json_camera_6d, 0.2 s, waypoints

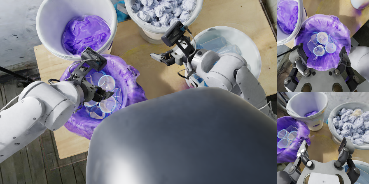R 80 -171 688, -68 -48 55, 65 -74 15, 109. L -137 -28 673, 27 -24 93, 82 56 -9, 109. Camera 957, 0 -15 -99
{"right": {"position": [0.080, -0.171, 0.688], "rotation": [-0.336, -0.460, -0.822, 0.651, -0.744, 0.151], "gripper": 0.109}, "left": {"position": [-0.137, -0.028, 0.673], "rotation": [0.505, -0.789, -0.349, 0.821, 0.564, -0.088], "gripper": 0.109}}

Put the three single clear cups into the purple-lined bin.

{"done": true}
